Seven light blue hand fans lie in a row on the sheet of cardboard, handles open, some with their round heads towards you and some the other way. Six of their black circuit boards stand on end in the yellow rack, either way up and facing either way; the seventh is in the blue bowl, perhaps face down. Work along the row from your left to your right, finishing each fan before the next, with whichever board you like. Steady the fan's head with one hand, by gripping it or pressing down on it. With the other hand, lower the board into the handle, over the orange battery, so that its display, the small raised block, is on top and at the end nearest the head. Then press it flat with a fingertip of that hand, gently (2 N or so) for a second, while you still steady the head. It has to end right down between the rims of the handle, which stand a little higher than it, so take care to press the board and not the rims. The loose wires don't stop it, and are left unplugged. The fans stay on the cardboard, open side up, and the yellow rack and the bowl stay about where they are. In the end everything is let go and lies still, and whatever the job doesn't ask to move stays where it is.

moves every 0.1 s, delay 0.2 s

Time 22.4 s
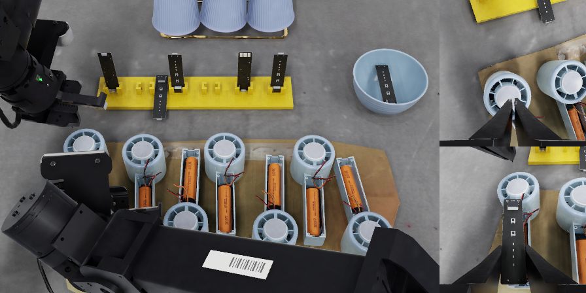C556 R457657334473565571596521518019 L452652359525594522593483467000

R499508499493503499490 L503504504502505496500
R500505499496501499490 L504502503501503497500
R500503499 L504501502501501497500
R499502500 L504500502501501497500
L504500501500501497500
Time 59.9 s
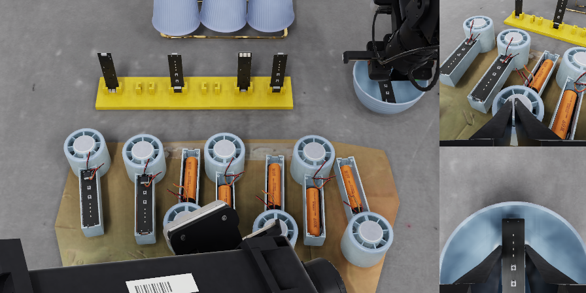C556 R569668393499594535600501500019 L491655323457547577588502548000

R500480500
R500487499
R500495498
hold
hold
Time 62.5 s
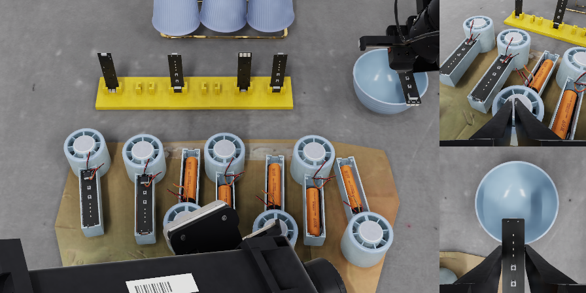C556 R567647372500594533600500500019 L491655323457547577588502548000

R499513483
R499517487
R500522486500501499490
R499524485
R500515491
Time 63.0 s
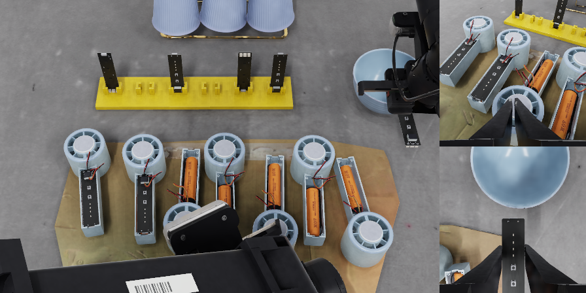C556 R567655362501595532600499500019 L491655323457547577588502548000

R500512495
R500512496
R500513496
R500510497
R500508497
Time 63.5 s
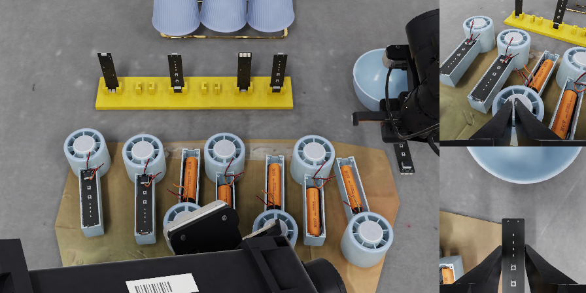C556 R566663358501595532600499500019 L491655323457547577588502548000

R500507497
R500507498
R501507498
R501507497
R501504498
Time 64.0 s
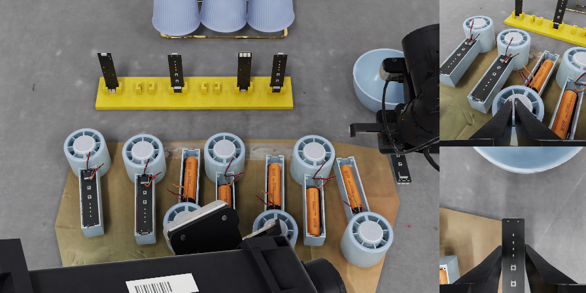C556 R566666357501595532600499500019 L491655323457547577588502548000

hold
hold
hold
R500507499
R500513499
R500515500
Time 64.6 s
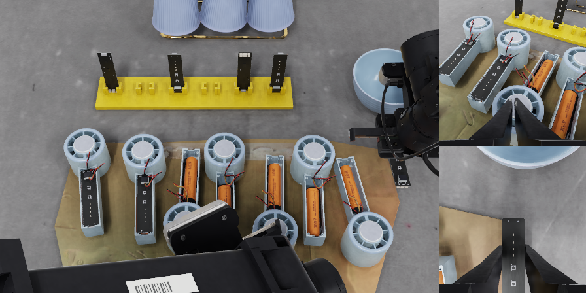C556 R566668357501594533600499499019 L491655323457547577588502548000

R500515501
R500512500
R500508500
R500505500499501500521
R500504499499501500521
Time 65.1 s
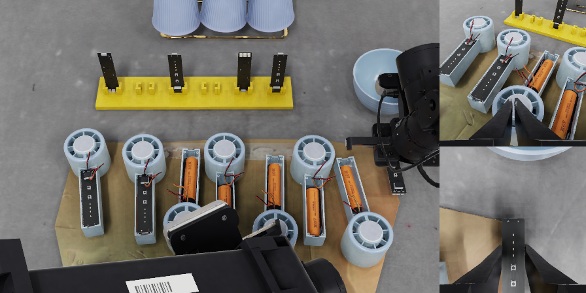C556 R566673357501594533600499499019 L491655323457547577588502548000

R501503499499501500514
R501503499
R500503499
R500502499
hold
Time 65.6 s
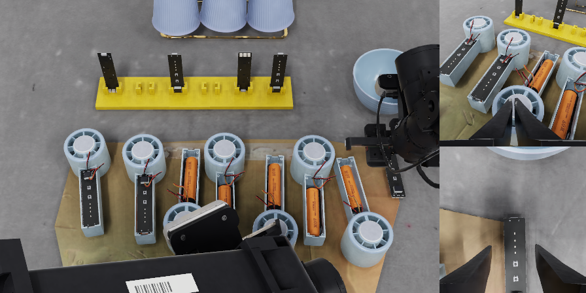C556 R566673357501595533600499498038 L491655323457547577588502548000

R500493499
R500486499
R500477500
R500472500
R500482499
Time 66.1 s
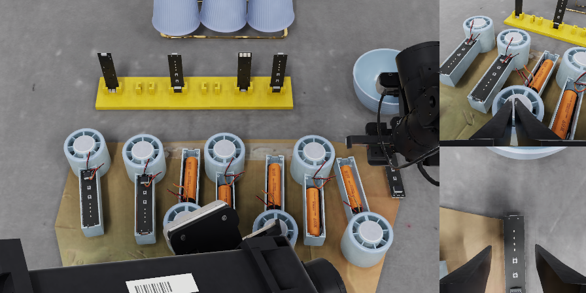C556 R566670357501595532600499498038 L491655323457547577588502548000

R500493498
R500498498
hold
R500498500
R500498501
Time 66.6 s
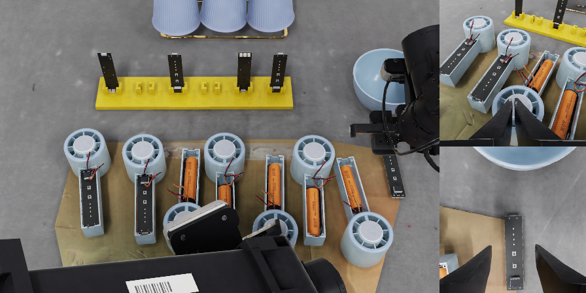C556 R566666357501595532600499498038 L491655323457547577588502548000

R500498501
hold
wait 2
R500499494 L500500500
R500498487 L501499499
R500497483
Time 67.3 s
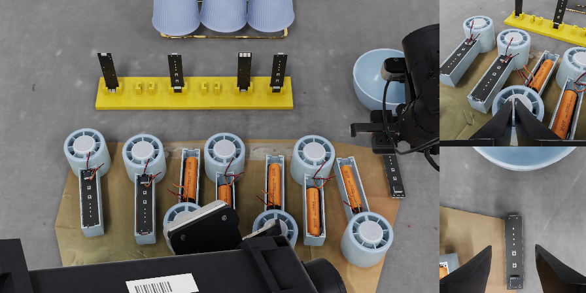C556 R566665356501595532600499498038 L491655323457547577588502548000

R499497483
R499498486
R500499490 L500500499
R500503493
R500506495 L500501500
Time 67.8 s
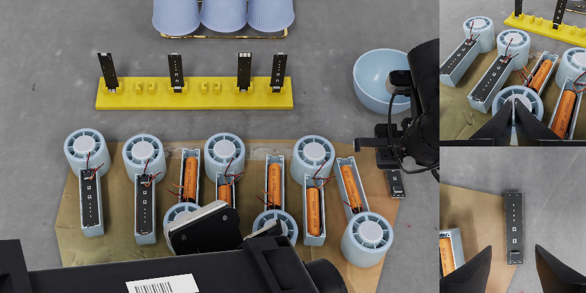C556 R566663349501595532600499498038 L491655322457547577588501548000

R500507495
R500507496 L500501501
R500506496 L499502501
R500506496 L499502502
R500503498 L499501501
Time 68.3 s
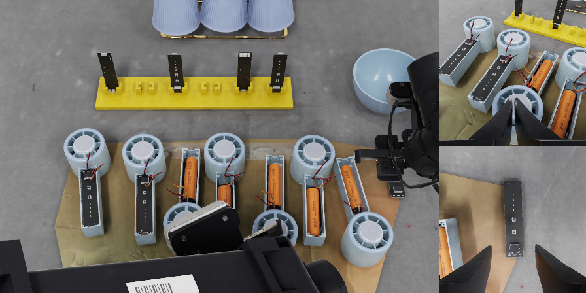C556 R566666346501595532600499498038 L491655322457547577588501548000

hold
hold
hold
hold
R501512503501499501500
R502523507502498503500
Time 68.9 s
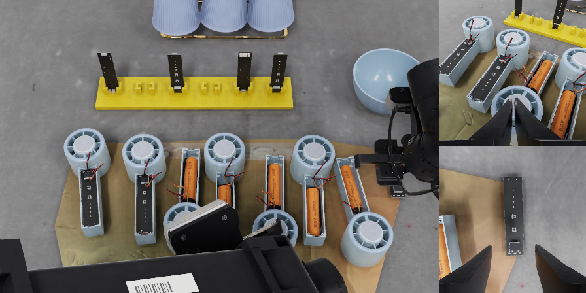C556 R566667346501595532600499498038 L491655323457547577588501548000

R501524508502498503500
R499519507502498503500
R498511506501498502500
R499508503
R498505502500498502500
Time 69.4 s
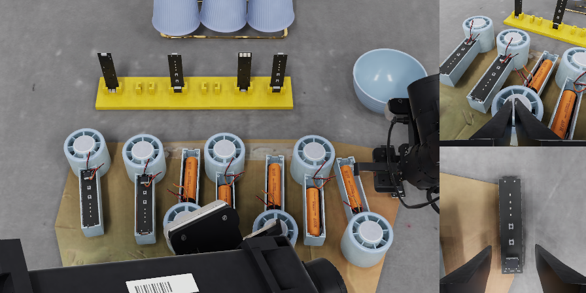C556 R567675348499594535600502498038 L491655323457547577588501548000

R499503501
R499503500500499501471
R499503499499499500471
R499502500499499500483
R499502499499499501491
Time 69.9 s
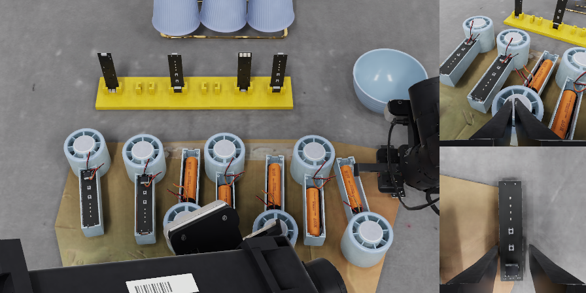C556 R567675349498593535600503499020 L491655323457547577588501548000

R499502499499499501491
R499502499499499500491
R499496499
R499490499
R499481499
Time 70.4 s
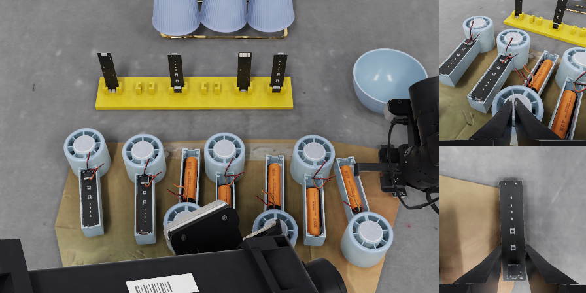C556 R567675349497594535600503500020 L491655323457547577588501548000

R500473501
R500469501
R500469500
R500480499
R501491499
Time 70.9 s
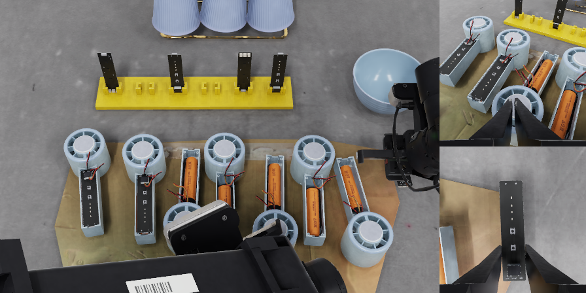C556 R567665349497594534600503500020 L491655323457547577588501548000

R501497499
R500497500
R500497501
R500497501
R501497501
R500498501
hold
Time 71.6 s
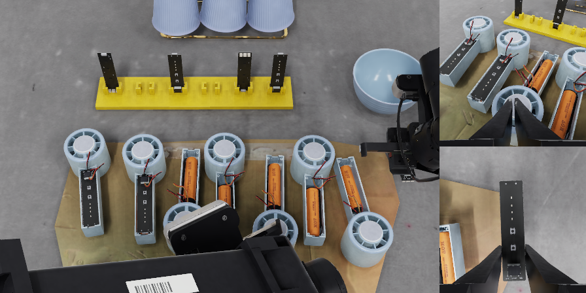C556 R567663348497594534600503500020 L491655323457547577588501548000

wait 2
R495491500500501502490
R490483499499501504490
R477475497497501506490
R469473494495502506490
R459472491495502506490
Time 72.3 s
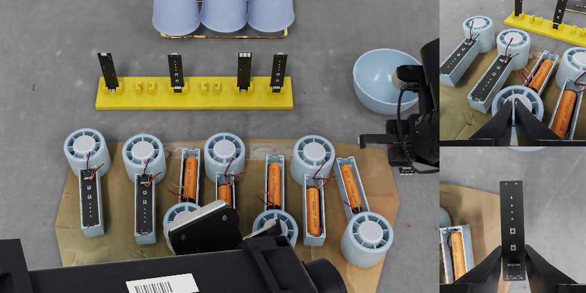C556 R561655349493594534600507500019 L491655323457547577588501548000

R455475490494503505490
R457482490494503504490
R463489491494503503490
R467492492495503502490
R466494493495503502490
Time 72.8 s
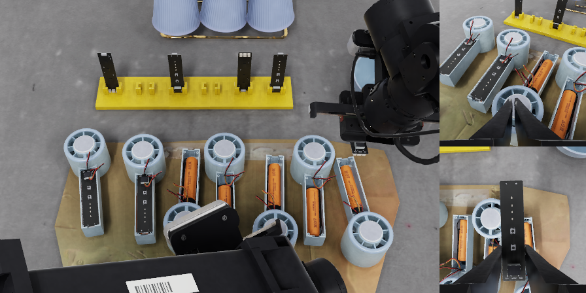C556 R540643347487595529599514499019 L491655323457547577588501548000

R465496494496503501490
R465498494496503501490
R465501494496503501490
R466504495496503501490
R466506495496503500490
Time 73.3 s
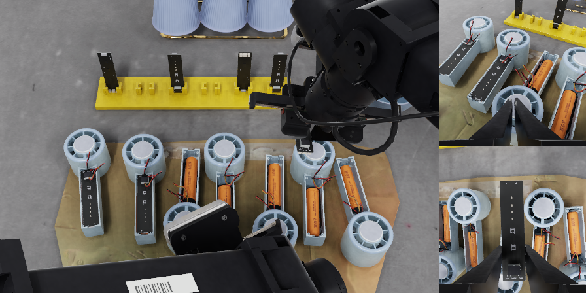C556 R524640345483595526598518497019 L491655323457547577588501548000

R466509495496503500490
R466513495496503500490
R467515496496503500490
R468518496496503500490
R470520496496503500490
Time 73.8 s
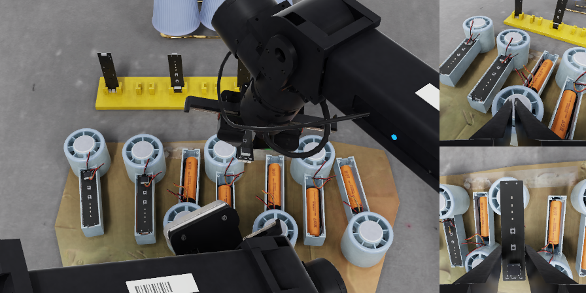C556 R506643343481596521598521494019 L491655323457547577588501548000

R474520496496502500490
R481516497496502500490
R487515499497502500490
R490516499496502499490
R491516499497502500490
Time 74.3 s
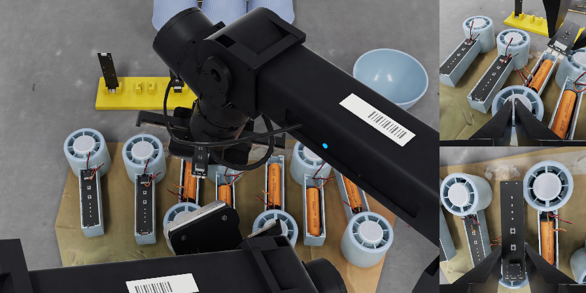C556 R494649341480596518597522492019 L491655323457547577588501548000

R493514497497502500490
R495512499
R495512499497501499490
R495512499
R496512498
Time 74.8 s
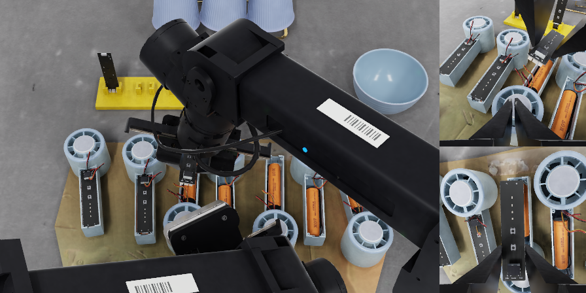C556 R490654341479597515597523490019 L491655323457547577588501548000

R496511498498501499490
R498509499
R499507500
R500506500
R501506499
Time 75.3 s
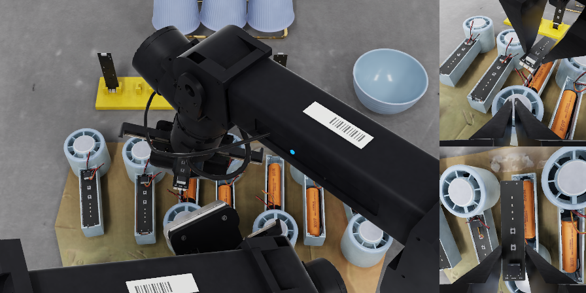C556 R489656341479597514597523489019 L491655323457547577588501548000

R501505499
R501505499
R501505499
R501503499
R500502500
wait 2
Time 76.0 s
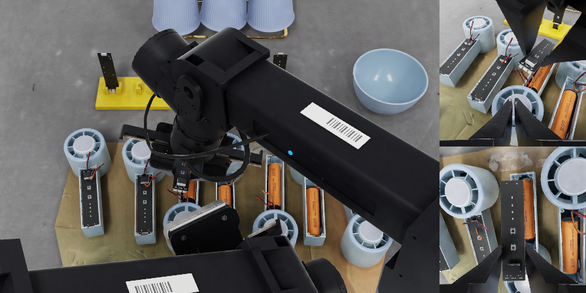C556 R489657340480597513597522488019 L491655323457547577588501548000

hold
hold
R502504501502499501490 L499511503
R504509502504499502490 L497521506
R503509504505499502490 L498521505
R500504507504499502490 L501514502
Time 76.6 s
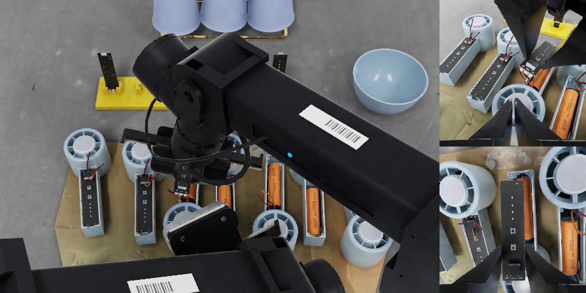C556 R490660339480597513597522488019 L490659323456547577588502548000

R499503505 L502509498
R500503503 L502509496
R500503502 L502512494
R500502502 L501515492497500498500
R501501502 L502514493496500498500
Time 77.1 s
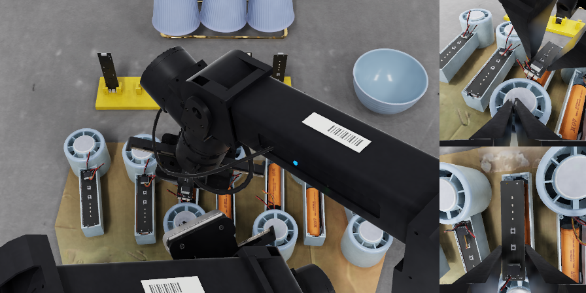C556 R490662341478596516597524489019 L490661324456543579588502548000

R501500501 L502514493494499497500
R502500501 L502514493494499497500
R503500501 L501514493494499497500
R504500501 L501514493494499497500
R505500501 L502514493493499497500
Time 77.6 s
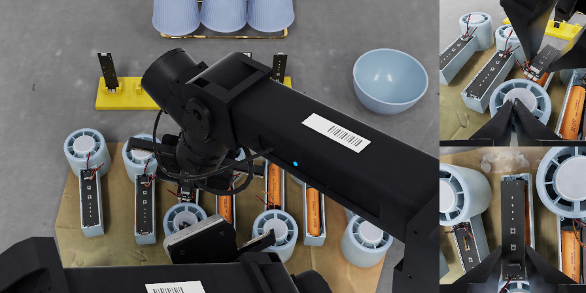C556 R490663341478596516597524489019 L490661324457541580588501547000

R504500500 L501514493493499497500
R504498501 L501514493493499497500
R504499501 L501513494493499497500
R504499501 L501513494493499497500
R504499502 L501514493493499497500
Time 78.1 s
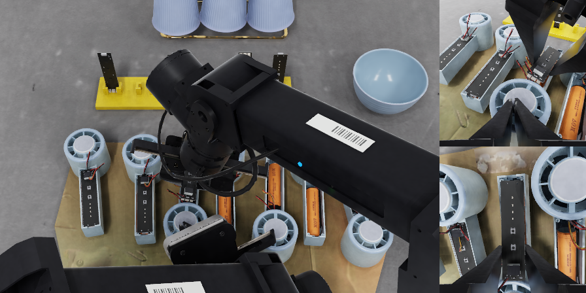C556 R491664341478596516597524490019 L490661324457541580588501547000

R504500503 L501514493493499497500
R504500504 L500513493493499497500
R503501504 L500513493493499497500
R502501504501500495490 L500514494493499498500
R501503503501499491490 L501514494493499498500
R501504502503498487490 L501513493493499497500
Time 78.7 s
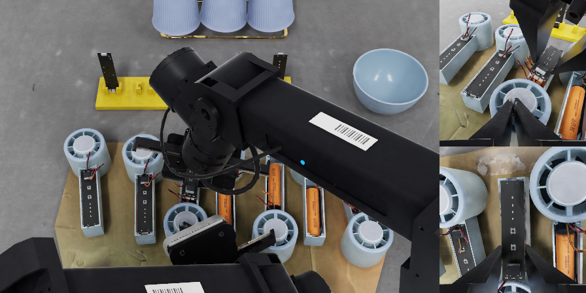C556 R491663342478596516597523490019 L490661324457541581588500547000

R500504502504498486490 L501513493493499497500
R500504502506499487490 L501514494493499497500
R500505501507499488490 L501514494493499497500
R500504501507499492490 L501514493493499497500
R500504501507500494490 L500513493493499498500
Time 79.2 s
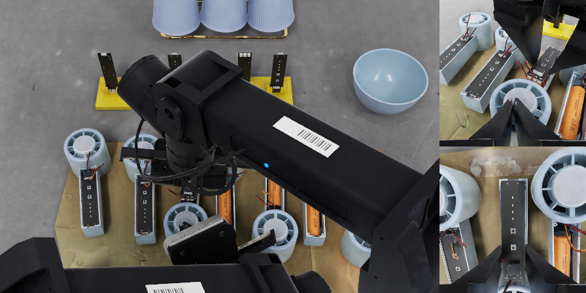C556 R491665342497598521600504494019 L490661324457540581588501547000

R499502502504500497490 L500513493493499498500
L501514494493499497500
L501513494493499497500
L501513493493499497500
L500514493493499498500
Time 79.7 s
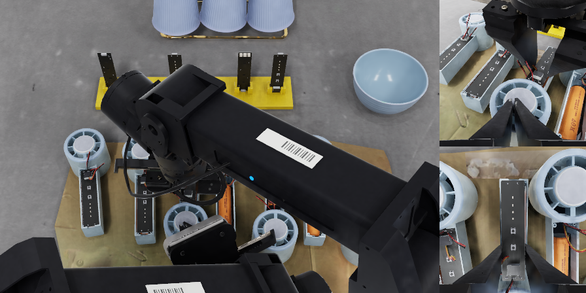C556 R491666342502597525600499496019 L490661324457540581588501547000

L500514494493499497500
L500513494493499497500
L500513493493499498500
L500513493493499498500
L500513494493499498500
L500513494493498497500
L501513494493499497500
L501513493493499497500
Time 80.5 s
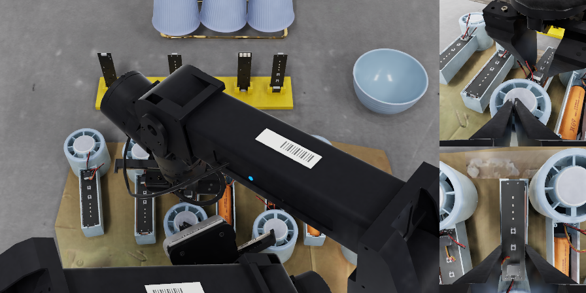C556 R491666342502597525600499495019 L490661324457540581588500547000

L501513493493499498500
R500500501501501500514 L500513494493499498500
R500500501501501500508 L500513494493499497500
L500513494493499497500
R501502494 L500513493493499498500
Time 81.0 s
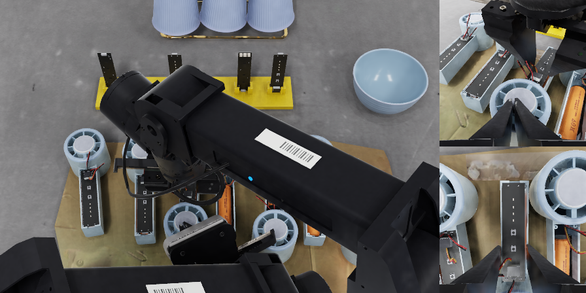C556 R490665343502596528600500494028 L490661324457540581588500547000

R501502494 L500513493493499498500
R500501495 L500513494493499498500
R500500496 L500513494493499498500
R499495498 L501513494493499498500
R499490499 L501513494493499498500
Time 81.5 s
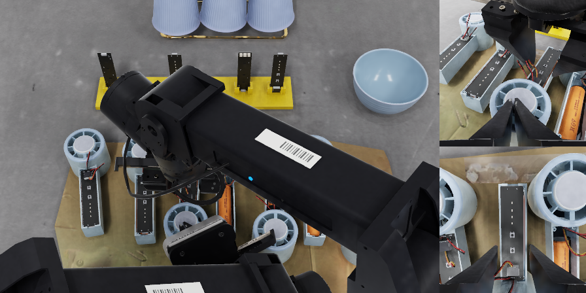C556 R491666342503596527600499494027 L490661324457540581588500547000

R499493502 L500513494493499497500
R500500503 L500513494493499497500
R501504503500499500473 L500513493493499498500
R501504502500499500473 L500513493493499498500
R500505502500499501487 L501513494493499498500
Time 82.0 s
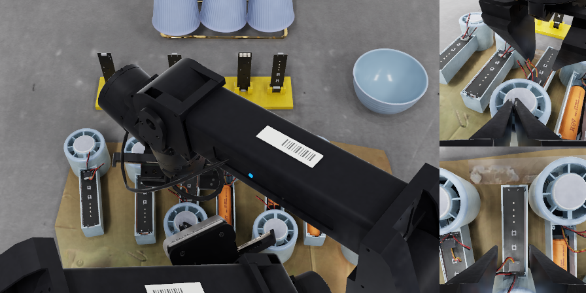C556 R491664343502596526600499494014 L490661324457540581588500547000

R499506502 L500513494493498498500
R500507501 L500513494493499497500
R499505501 L500513494493499497500
R500507500 L500513494493499498500
R500510499 L501513493493499498500
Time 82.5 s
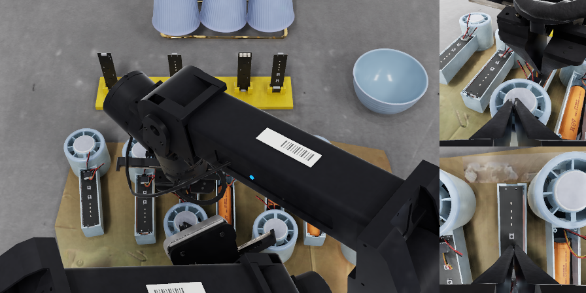C556 R491667343501596526600500494000 L490661324457540581588500547000

R500511499 L501513493493499498500
R500511499 L500513494493499497500
R500510499 L500513494493499497500
R500510499 L500513493493499498500
R500510499 L500513493493499498500
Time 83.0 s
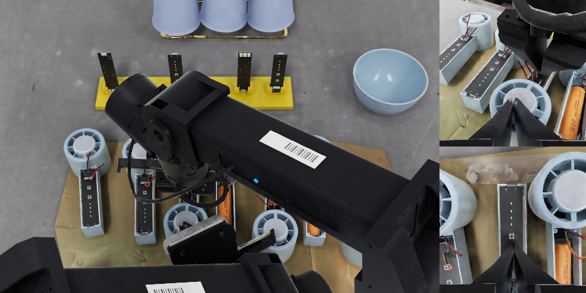C556 R491667343500596528600501494000 L490661324457540581588500547000

R500510499 L500513494493499498500
R500510499 L500513494493499498500
R500510499 L500513494493499498500
R500510499 L500513494493499498500
R500510499 L500513494493499498500
R500510499 L501513493493499498500
R500510499 L501513494493499498500
R500510499 L500513494493499497500
R500510499 L500513494493499497500
R500510499 L500513493493499498500
R500509499 L500513493493499498500
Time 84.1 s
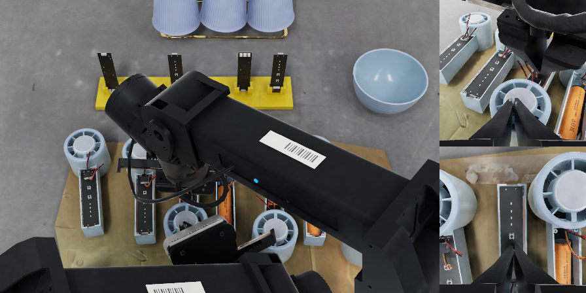C556 R491667343500596528600501494000 L490661324457540581588500547000

R500509499 L500513494493499498500
R500509499 L500513494493498498500
R500497500 L500511495493499498500
R499485502 L500509496493499497500
R500479501 L501498498493499497500
R501475500 L501488501494499497500
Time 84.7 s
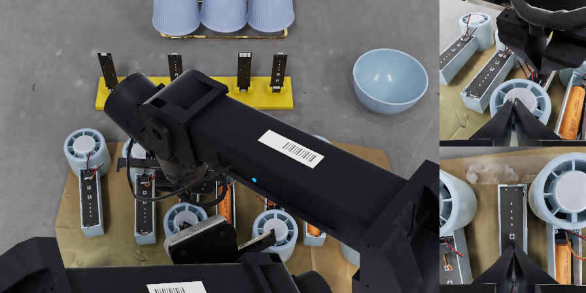C556 R490666343501596527600501494000 L490661324457541580588501547000

R502484500500500499539 L501481501496499498500
R502494499500500499539 L500473503
R513492506500500499528 L498475505504501503539
R522485513500500499509 L498481506506501503539
R531480516501499500500 L498485506506501503528
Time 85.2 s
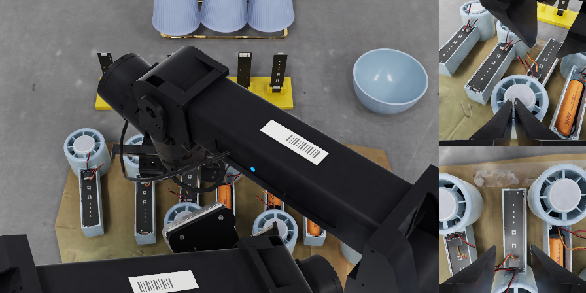C556 R492660344502597525600500494038 L490658323457551574587502549020

R535479517503499501500 L498486506506501502509
R531480515504498502500 L498486506506501502500
R530482514504498503500 L499486506506501502500
R531482512505498503500 L499488506506501502500
R533480512506498503500 L499491504504500502500
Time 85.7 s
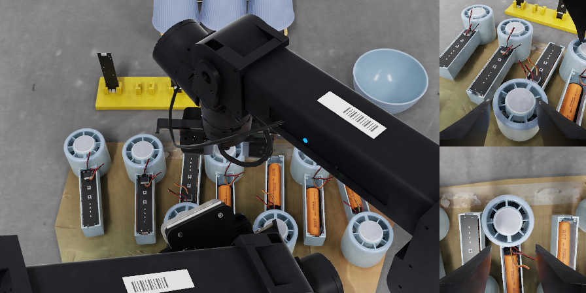C556 R507655350501596527600500494039 L490657323457550575588502548038

R519484509505498502500 L499495503
R520484506505498502500 L500496502499500500500
R526484503505498502500 L500496501497500499500
R535479505506499502500 L501496501496501499500
R522483506506499502500 L501498500496501499500
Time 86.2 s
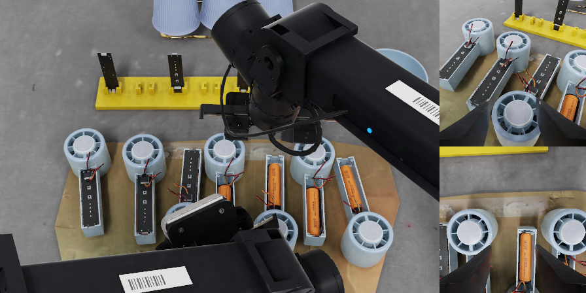C556 R520650352499595531600503496039 L490654325457547577588502548038

R520485500505498502500 L502499501495501499500
R525483495506498502500 L503498504495501499500
R534478496507499502500 L503497505494501498500
R521482500506499501500 L502498503495501499500
R518485494506498501500 L504499506495502498500
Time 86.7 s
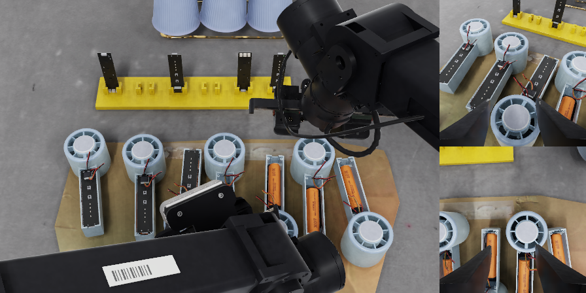C556 R535644351497593537600505495039 L490652326458552574588505547038

R523484487507498501500 L505500510495503498500
R530478486508499501500 L506499513494503497500
R519483494507499501500 L506499508496502498500
R515487489506498501500 L507500511496503498500
R519486481507498501500 L509501517495504498500
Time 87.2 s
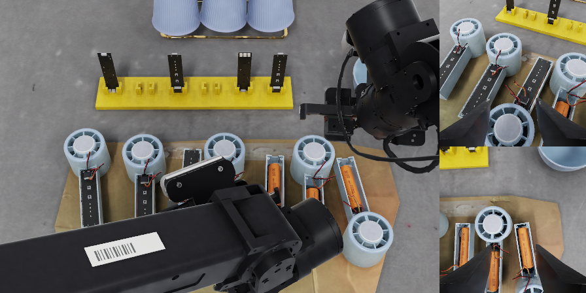C556 R546639346497590544600506496039 L491651330461558572590506544038

R525481477509499500500 L510502523494504498500
R515485487507499500500 L508503515496504498500
R511490489506499500500 L510504519496505498500
R512492486507499500500 L514505528496506498500
R513489484508500500500 L515505535495507497500
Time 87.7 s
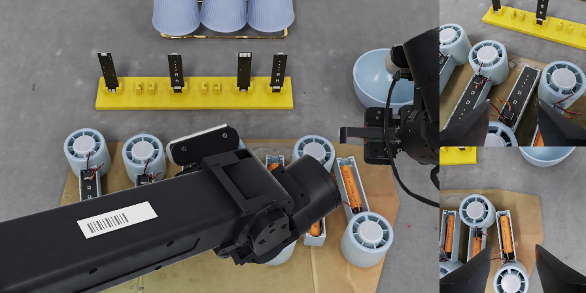C556 R554636337496587549600506498039 L494651338466563570592507539038

R507489492506500500500 L515506535496508497500
R503492499504500500500 L517505535496508497500
R502494502503500500500 L518506537497508497500
R501493502503500500500 L513505523498506498500
R501492502503499500500 L513505523499507498500
